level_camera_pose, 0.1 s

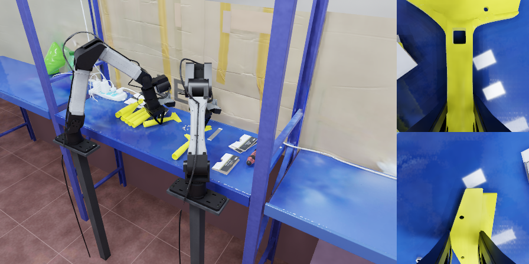R 15 734 1203, 5 100 1, 53 -2 -85, 29. L -188 736 1256, 19 97 13, 56 0 -83, 25. Camera 749, 0 54 84, 100 0 0
R504684551505600501553498415029 L453684564519597513556500417025

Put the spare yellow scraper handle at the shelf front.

R503684551504600501553499415023 L453683564519597513556500417020
